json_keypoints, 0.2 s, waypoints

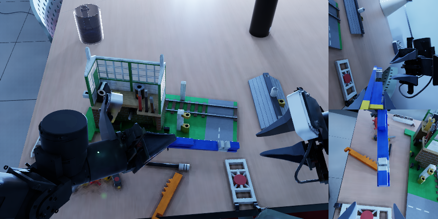R 311 -170 136, 10 89 -45, 98 0 22, 34. L 307 7 152, 44 -88 -18, -28 -32 90, 17. Camera -55 22 601, 70 -2 -72, -3 -100 0
{"right": {"points": [299.9, -277.0, 189.0, 285.0, -170.3, 129.5, 338.0, -170.1, 141.5]}, "left": {"points": [253.9, 112.8, 172.8, 302.0, 1.4, 168.3, 312.4, 13.4, 135.0]}}

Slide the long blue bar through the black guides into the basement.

{"right": {"points": [296.5, -279.0, 187.7, 281.5, -169.7, 133.0, 334.7, -168.8, 148.1]}, "left": {"points": [255.6, 114.7, 170.2, 301.7, 4.0, 160.0, 306.8, 9.6, 141.5]}}
